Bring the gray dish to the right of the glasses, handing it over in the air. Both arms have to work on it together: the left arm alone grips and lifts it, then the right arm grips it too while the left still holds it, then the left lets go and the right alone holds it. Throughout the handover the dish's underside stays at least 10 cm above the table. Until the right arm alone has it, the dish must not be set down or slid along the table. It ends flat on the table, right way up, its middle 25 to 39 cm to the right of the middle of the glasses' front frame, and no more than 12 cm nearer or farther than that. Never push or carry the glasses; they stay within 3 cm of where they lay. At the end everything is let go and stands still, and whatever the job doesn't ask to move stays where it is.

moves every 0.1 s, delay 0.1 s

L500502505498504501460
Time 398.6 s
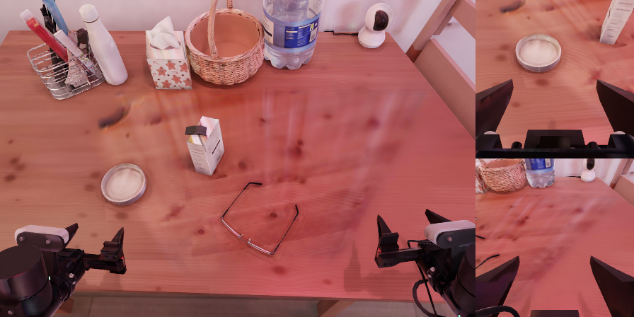C558 R569647312486545588401495487088 L434650308514554583401507512088

L499505510497508503460
L502504517497514504465
L503503522497519505484
L504504524497520505494
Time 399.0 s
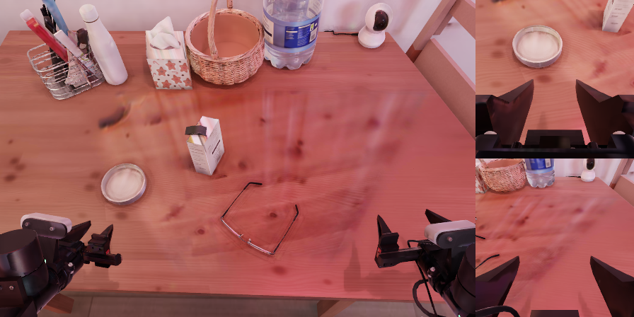C558 R569647312486545588401495487088 L432654312520562576402506521042

L504504524497521506500
L504506524497521506500
L504508523497520506500
L505509521496519506500
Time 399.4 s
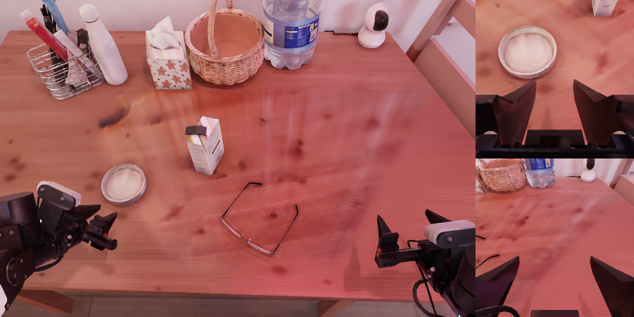C558 R569647312486545588401495487088 L433658320532570564410502543039

L505508518496518505500
L505507511497514503500
L506507506498510501500
L506507505498507501500
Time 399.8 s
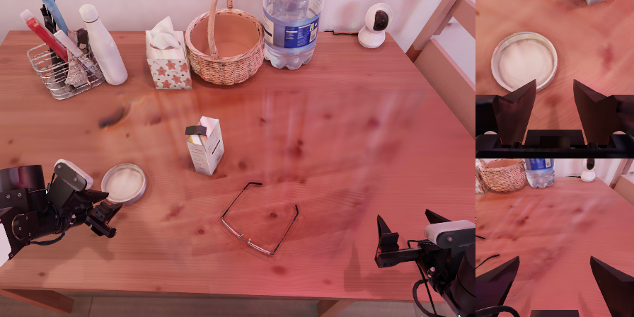C558 R569647312486545588401495487088 L433662327539575554419500559039

L506506506499506500500
L505505505499505500500
L505504505499504500500
L506503506500504500500
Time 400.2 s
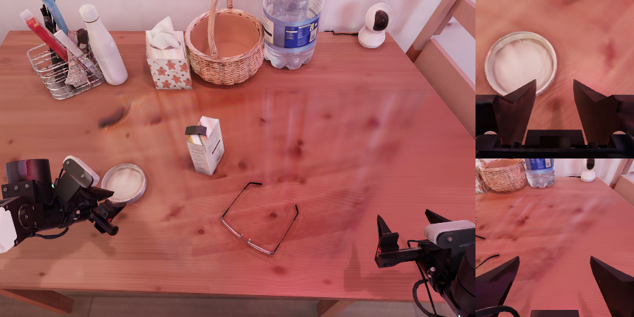C558 R569647312486545588401495487088 L434665329540577549423500563039

L505504506499504500500
L504503504499504500500
L503502502
L503501499
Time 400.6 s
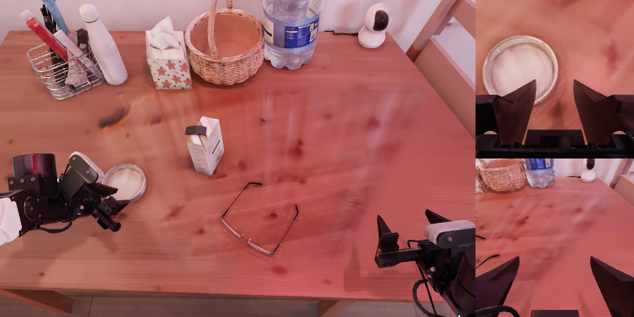C558 R569647312486545588401495487088 L435666331541578548425500566039

L503500499
L503500499
L503500499
L502500499
hold
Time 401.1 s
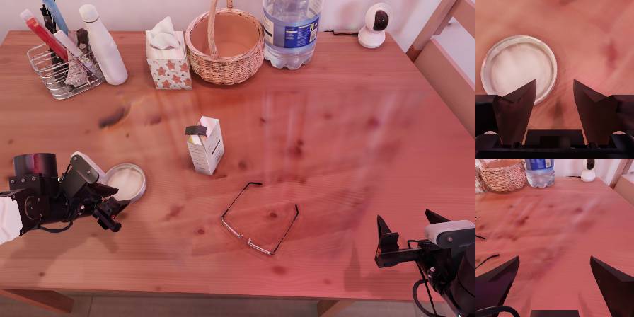C558 R569647312486545588401495487088 L436666331542578547425500567039

hold
hold
hold
L504506505
L507511509
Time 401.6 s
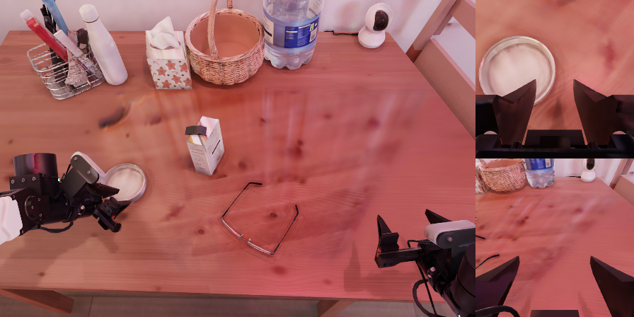C558 R569647312486545588401495487088 L436667331543578546426501567039

L505508509
L503507509
L503508509
L503508508
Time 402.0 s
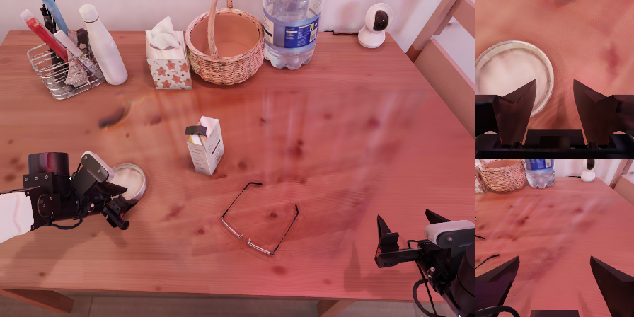C558 R569647312486545588401495487088 L439670333544578545427501568039

L502506507
L501506506
L501506506
L501506506
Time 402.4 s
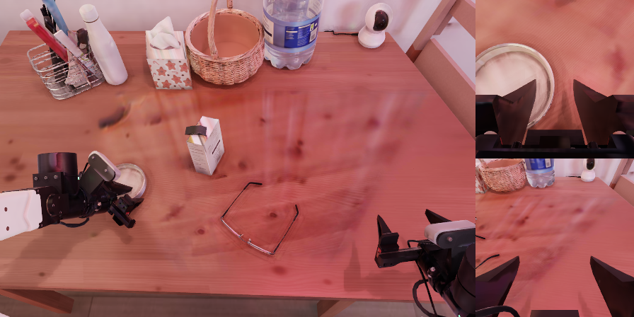C558 R569647312486545588401495487088 L440673335544577546427501568039

L502505506
L500503504
L499501503
L498500502
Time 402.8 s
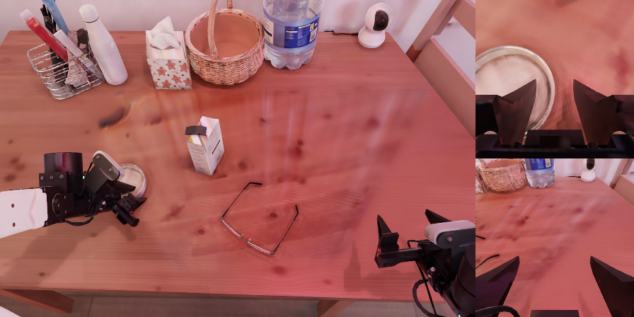C558 R569647312486545588401495487088 L441674336544577546427501568039

L498501502
L498501501
L498500501
hold
hold
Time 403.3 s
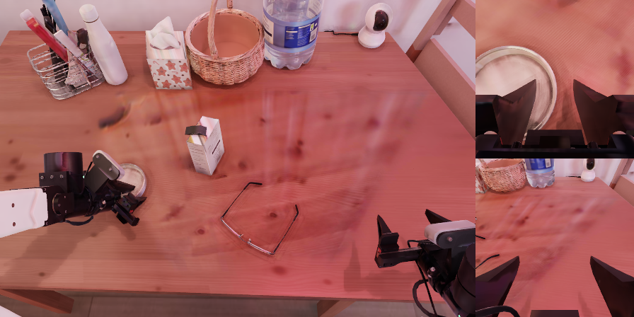C558 R569647312486545588401495487088 L441674337543578546426501567039

hold
hold
R496497502499496499460 L500500500501500500461
R492495505498493498460 L500500500501500500461
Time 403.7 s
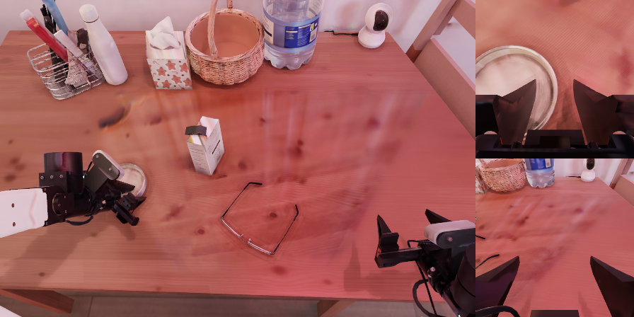C558 R569647312486545588401495487080 L441674337543578547426500567031

R486488508499488497465 L500500500500500500477
R483484510499485496484 L500500499500500500494
R481484511498484496494 L500500499500500500494
R480485511498484496500 L500500500500500500494
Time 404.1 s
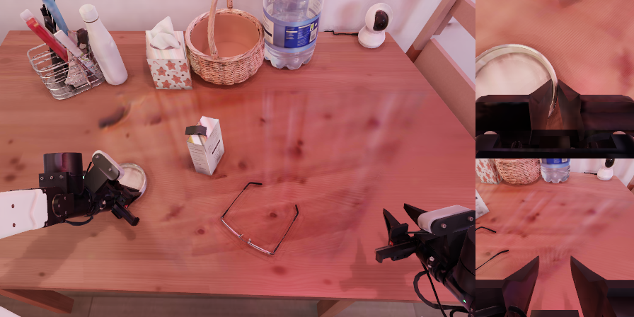C558 R564645314476550583404498473038 L441674337542577547426500567006

R481486511498484496500
R481486510498483496500
R480487510498483496500 L502487496
R480488509498483496500 L503474492
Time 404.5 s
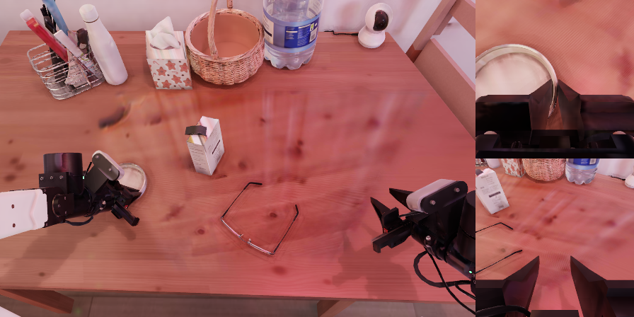C558 R557640318463555575411501455038 L441674336542578547426500567006

R483491507498485497500 L509466490501503499494
R485493506498487497500 L513466489501505499494
R485493505497488497500 L516466488501507499494
R490495503498492498500 L510477493501505499494
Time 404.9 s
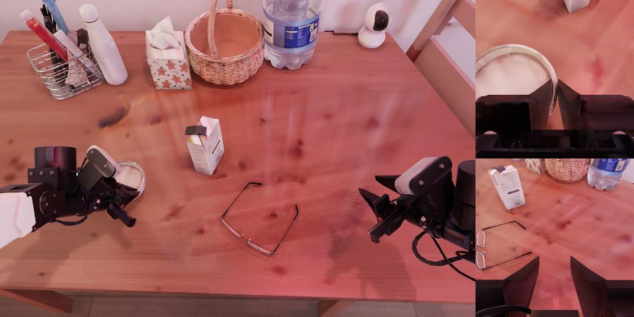C558 R551636322454559566420503441038 L444663331544578545428501569006

R491496502498493499500 L515480493501506499494
R489496504498491498500 L522477490502508500494
R486494505498489498500 L528471489503510499494
R490496502498492499500 L516480494502506499494
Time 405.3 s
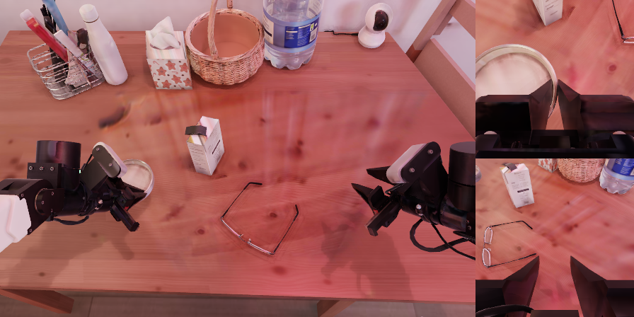C558 R548634323450562560426504433038 L451655327548578540434501575006

R490496502498492499500 L518485494501506500494
R488495504497491498500 L527483492502507500494
R486494505497489498500 L534478490503509499494
R491497502498492499500 L520484496502505499494
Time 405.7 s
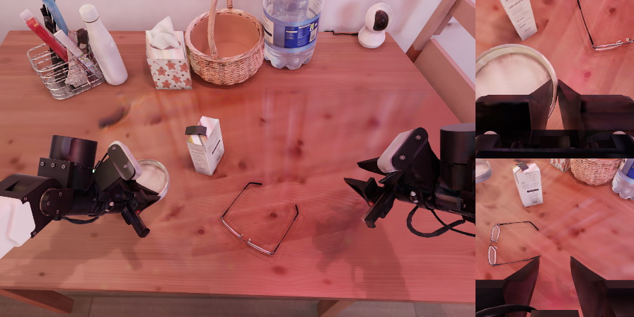C558 R544633325446565553433504426038 L460650322551578535442501581006

R490498502498492499500 L521488497502505499494
R488496503498490499500 L529488495502507499494
R486495504497489499500 L537484493502509498494
R490497501498492499500 L523488498502505499494
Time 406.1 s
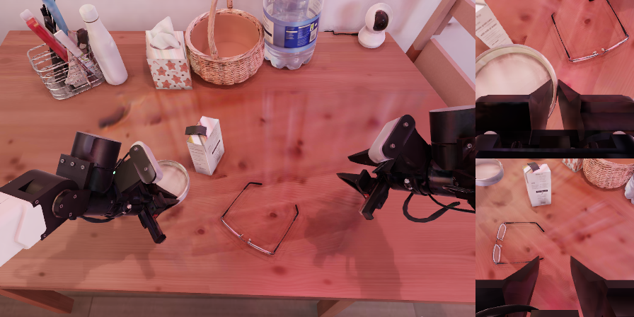C558 R541631327443568545441504419038 L470646319555578530450501587006

R490498501498492499500 L523490499502505499494
R488497504497491498500 L530491498502507500494
R485496505497489498500 L538488495502509499494
R490498501497492499500 L524490499503505499494
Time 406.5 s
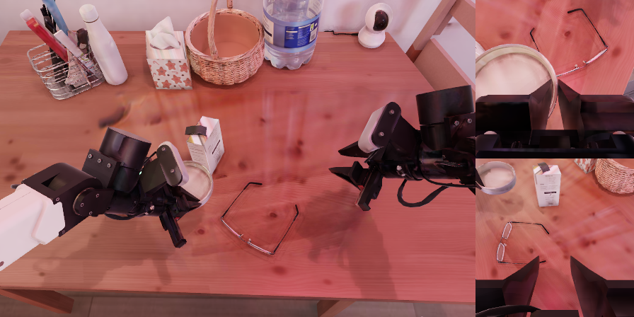C558 R537630329441571538450504414038 L480644316557578525459501591006

R490499500497492500500 L524492500502505498494
R487498502497491499500 L532492501502506499494
R485498504497489498500 L541490498503509498494
R490499501497492499500 L527491501503506498494
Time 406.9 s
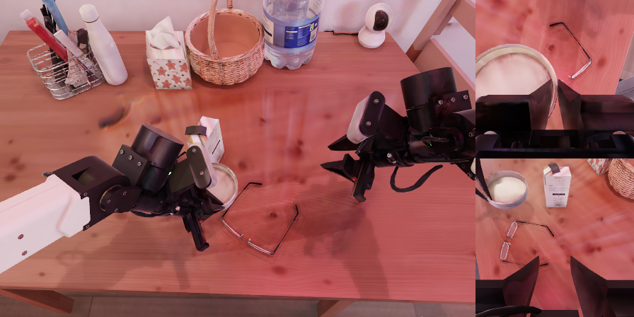C558 R533629331439574530459503409038 L491643314558579519467502594006

R490501500497493500500 L526493503503505498494
R487500502497491499500 L534493503503507498494
R486500503497490499500 L539493500502509497494
R490501500497492500500 L528492502502506497494
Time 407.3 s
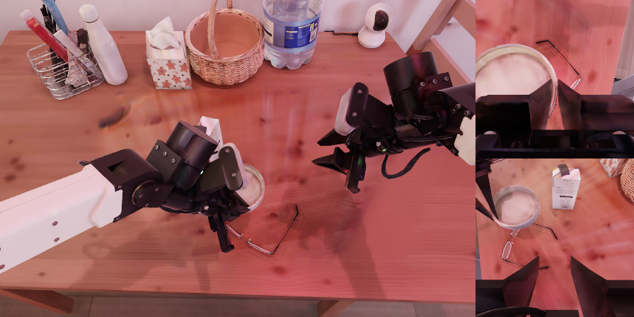C558 R529629333439576522468502405038 L502642313560579514476501597006

R489504500497495500500 L523492503502503497494
R488505501498496500500 L523493504502502498494
R489506502498497500500 L522495504
R491505503 L518495504
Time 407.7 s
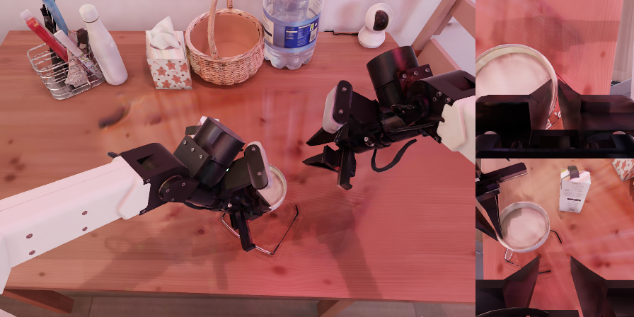C558 R525630333438577516475500403038 L510642312561579511480501598006

R493504503 L515494505502500498494
R494503503 L514494505502500498494
R495503502 L512495505502500498494
R495503502499499500500 L512495504502500498494
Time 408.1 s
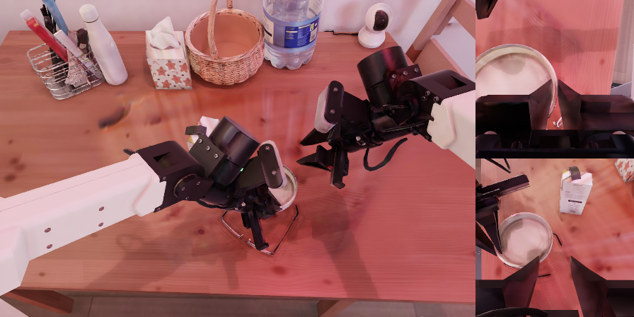C558 R523631334438577516475500403038 L514642313561579511481501598006

R495504502 L512494504502500498494
R495504502 L512494504503500497494
R497502501 L509495504502500498494
R498501501 L507495505502499498494
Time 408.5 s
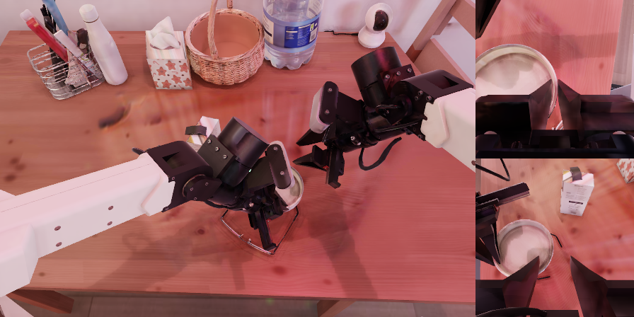C558 R522632334438577515476500403038 L517642313561579511481501598006

R499501501 L505495505502499498494
L504494504502500498494
R499502500 L505494504502500498494
R498502500 L505494504502500498494
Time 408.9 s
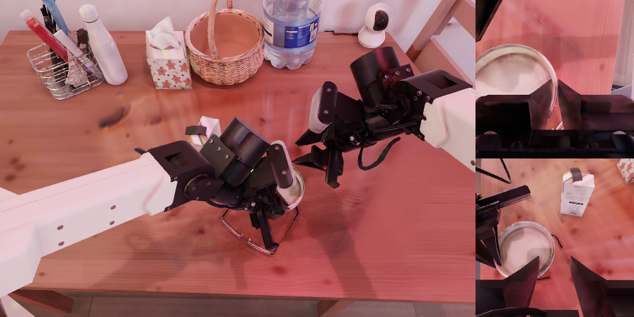C558 R522632334438577515477500403038 L518642313561579511480501598006

L503496503
L502498502
L501499501
hold
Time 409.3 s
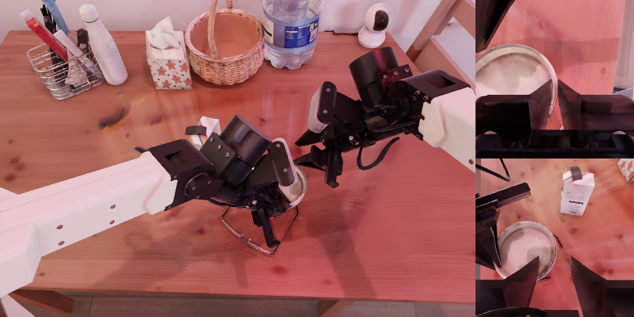C558 R522633335438577515476500403038 L518641314562578512480500598006

hold
hold
R495505501
R490511502499499501500
R492510501
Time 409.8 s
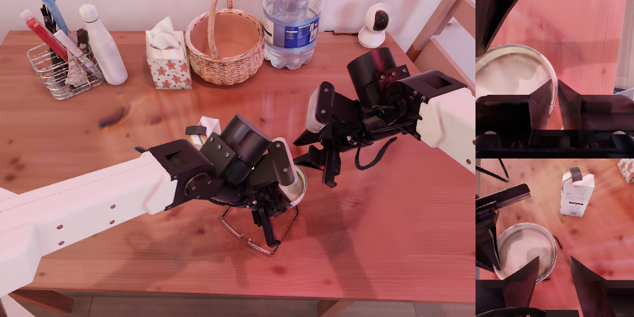C558 R520634335438577515477499403038 L518641314562578513480500598006

R494509500
R494509501
R494510501
R495509501
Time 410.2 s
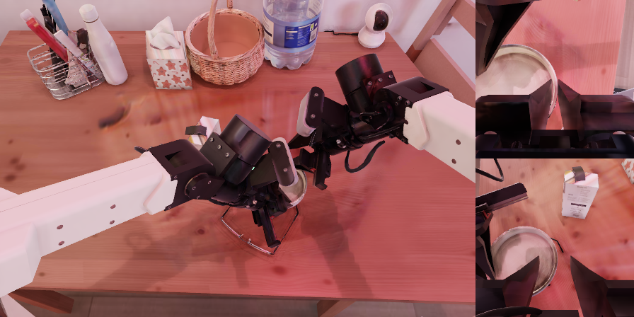C558 R517637335437577514477498403038 L518641314562578513480500598006

R496508501
R497508501
R497508501
R497508501
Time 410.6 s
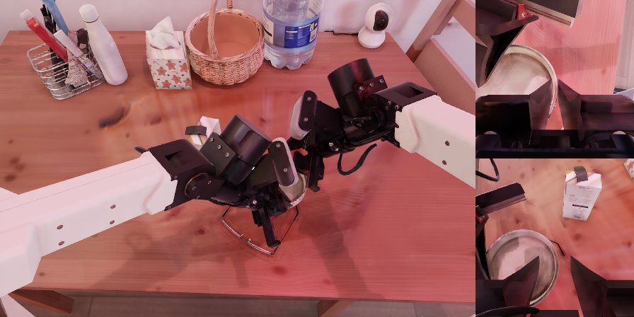C558 R515639336437576513477498403038 L518641314562578513480500598006

R499505501
R501503500
R502503500
R502503500
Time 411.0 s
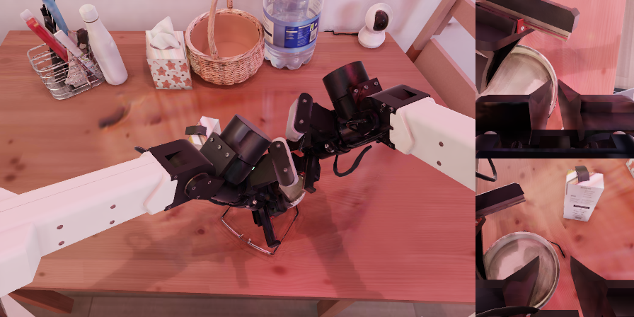C558 R514640336437576513478498403038 L518641314562578513480500598006

R501502500
R501502500
R501502500
R501502500
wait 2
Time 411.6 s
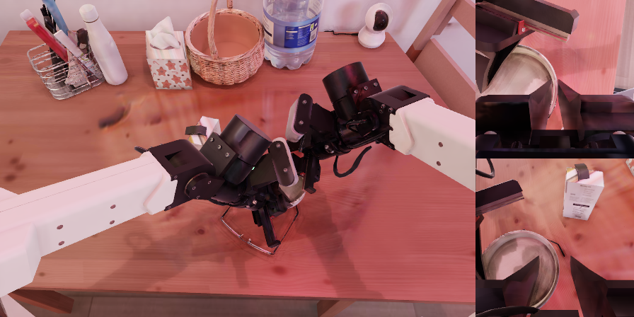C558 R514641336437577513477498403038 L518641314562578513480500598006

hold
R500500500500500500462
R500500500500500500462
R500500500500500500478
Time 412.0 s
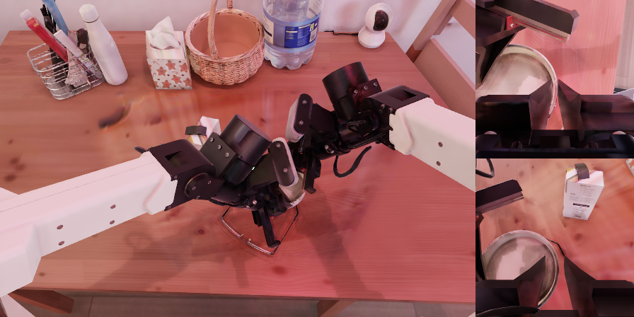C558 R514641336438577514477499403014 L518641314562578513480500598006

R500500499499500500494
R500499499500500500494
R500499499500500500494
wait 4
L500500501500500500532
L500500501500500500532
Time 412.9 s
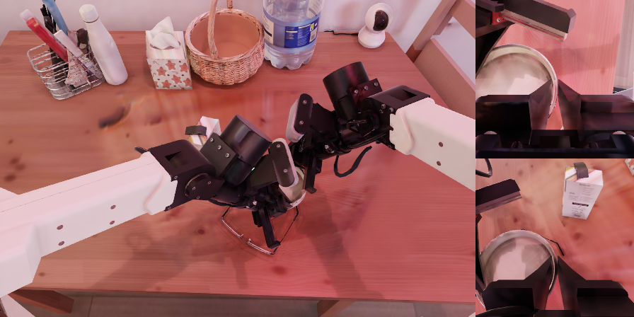C558 R515641336438577514477499403006 L519641314562577513480500598010

R498499500500499501495 L499501500500500500523
R498498501500499501495 L498503498499500501505
R498498501501499501495 L498503498
R498497501 L498503498
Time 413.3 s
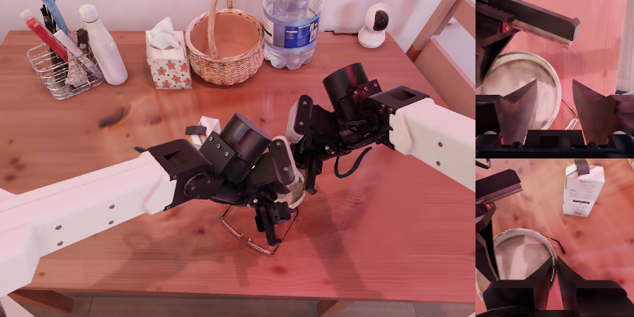C558 R515642336439578513477498403005 L519640314563576514480499598037

R498498501 L498503498
R498498500 L493495497
R499498500 L488487497
L482477496
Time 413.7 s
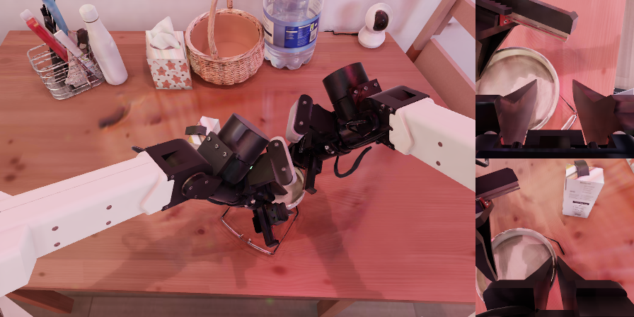C558 R515641336438578513477499403005 L517639314562577513480499598037

L479472494
L487479495
L487479495
L482475495
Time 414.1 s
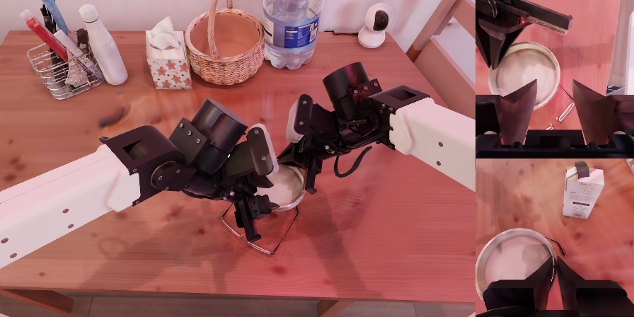C558 R515641336438577513477499403005 L511630313562577514479499598037

L486478496
R512502498500503501495 L487479494
R525504497500506501495 L483475494
R521504498499505500495 L487478495
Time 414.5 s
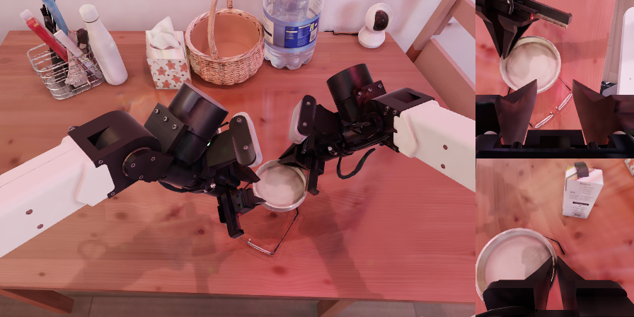C558 R517641335438577515476499403005 L504622312562577514479499598037

R523506497499505499495 L495491496
R531508494499506499495 L500500497
R538509494499508499495
R538509494500507500495 L501499499
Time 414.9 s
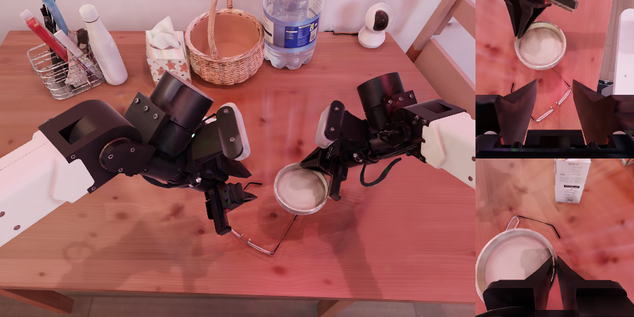C558 R528643334439577520468499405005 L502618311562577514479499598037

R537509494500507500495
R536509494500507500495
R536510493499507500495
R535511493499507500495
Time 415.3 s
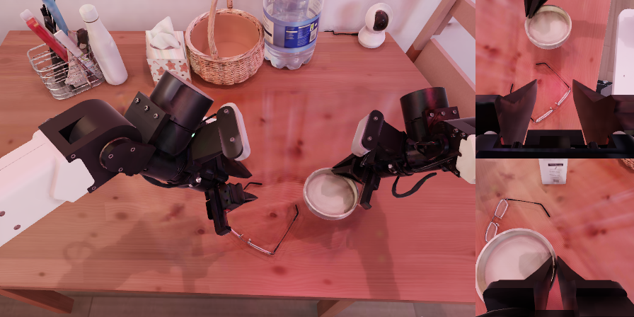C558 R543645333442577527458499409005 L502618311562577513480499598037

R535512492499507500495
R535513491499507500495
R535514491499507500495
R534514492499507501495
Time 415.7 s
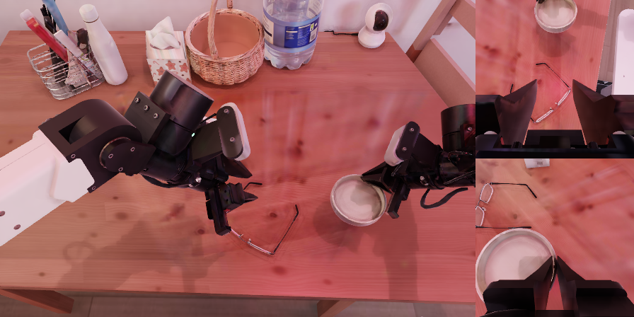C558 R557650331445577533448499414005 L502618311562577513480499598037

R533516492499507501495
R532518491499507501495
R531519491499507500495
R528522492499505500495
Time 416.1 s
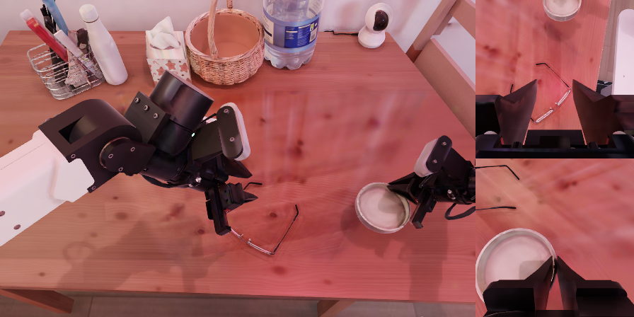C558 R571655329449577538439499421005 L502618311562577513480499598037

R526525492500504501495
R523525492500503501495
R514517494
R507516496
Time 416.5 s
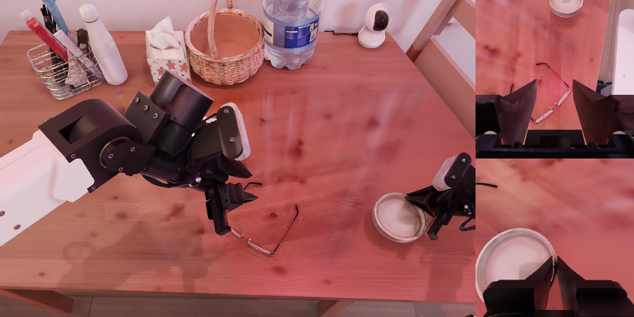C558 R581663327452577542435500424005 L502618311562577513480499598037

R503518496
R502519495
R502515496
R501512496
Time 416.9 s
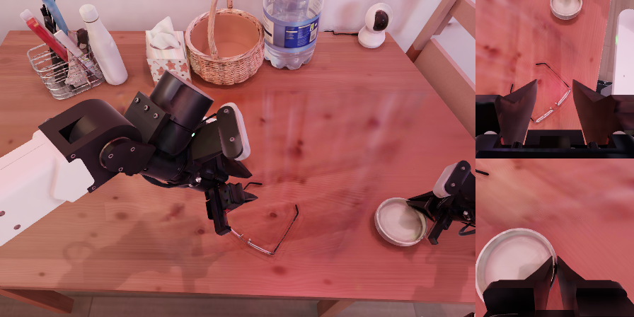C558 R583669327452577542435501424005 L502618311562577513480499598037

R500510495
R500510494498501502495
R500510494498501502495
R499510495498501502495
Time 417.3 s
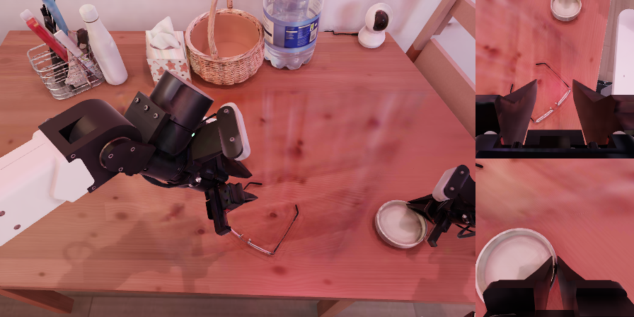C558 R585672327452577543435501424005 L502618311562577513480499598037

R499509495
R498506495
R499505494
R499505494497500500495
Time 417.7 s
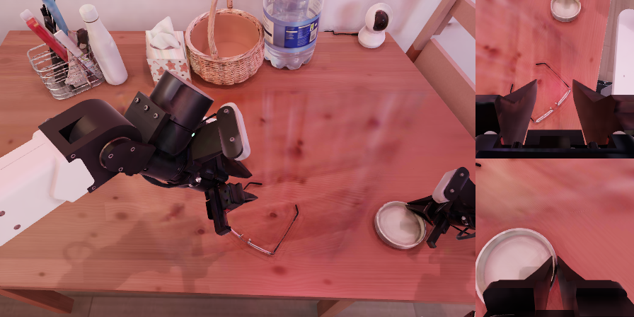C558 R585674327451576543434501425005 L502618311562577513480499598037

R499505494497500500495
R499505494497500500495
R499505494
R499505494
R499505495
R499504495
R500504496
R500504496
R500503496
R500503496
R500503496
R500502497
R500502497
R500503497
R501503497
R501502497
R500502497
R500502497
R500502497
R501502497
R501502497
R500502497498501500533
R500502498498501500533
R500497503501500501523
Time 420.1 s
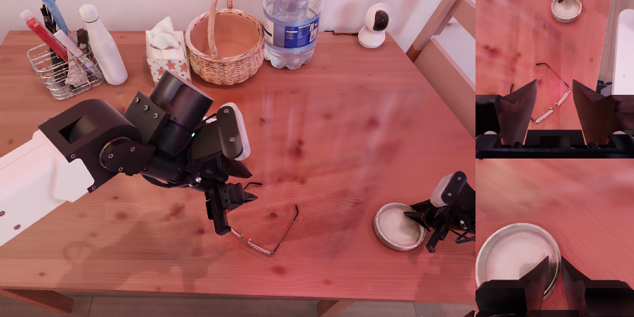C558 R584676324452578540434498425024 L502618311562577513480499598037

R502496507503500500505
R501495507504500500500
R501496506504500500500
R500496505
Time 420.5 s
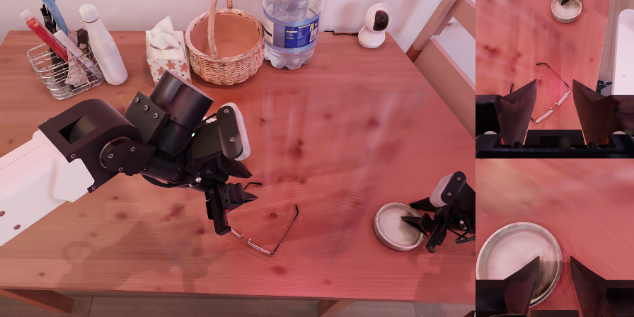C558 R585676325452578540434498425038 L502618311562577513480499598037

R503488500
R506480495
R508469491
R508462489
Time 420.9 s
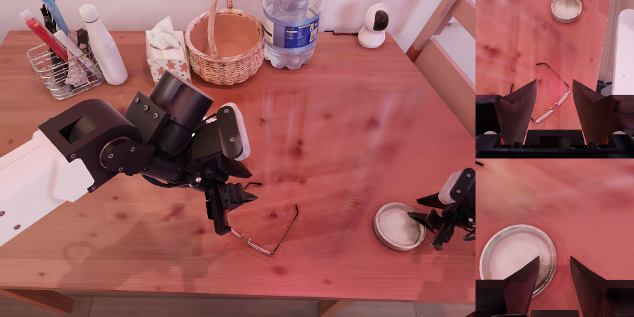C558 R587670325453577543433500426038 L502618311562577513480499598037

R507458489
R505459489
R501475492
R497491495
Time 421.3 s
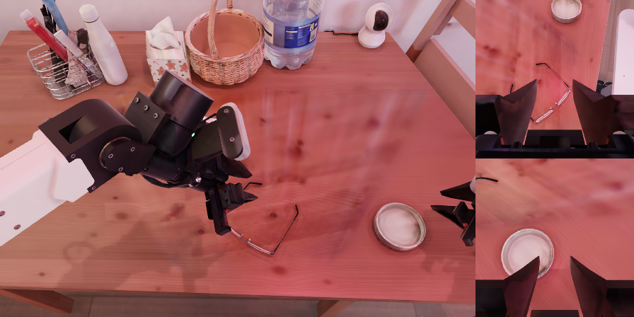C558 R591655322453577543433500426038 L502618311562577513480499598037

R498499498
hold
hold
hold
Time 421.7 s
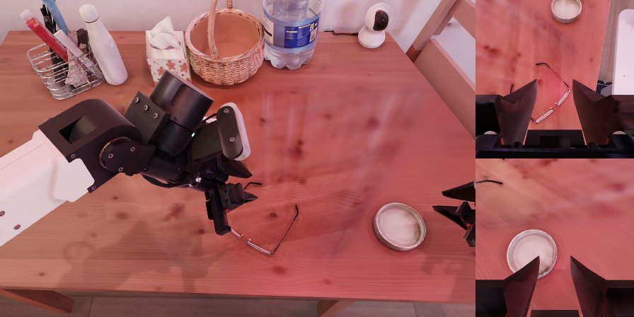C558 R590654321452577542434499425038 L502618311562577513480499598037

hold
hold
hold
hold
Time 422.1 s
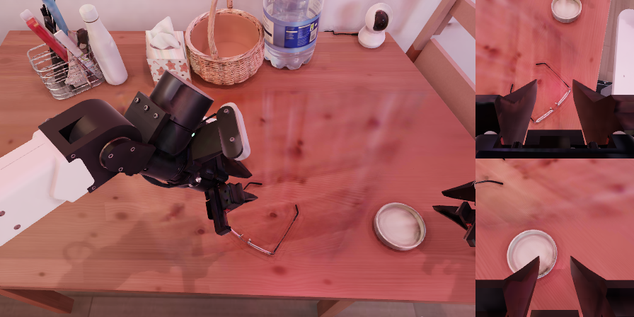C558 R590654321452577542434499425038 L502618311562577513480499598037

hold
hold
hold
hold
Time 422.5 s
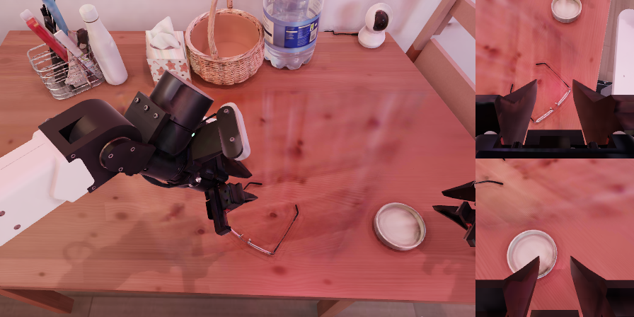C558 R590654321451577542434499425038 L502618311562577513480499598037

hold
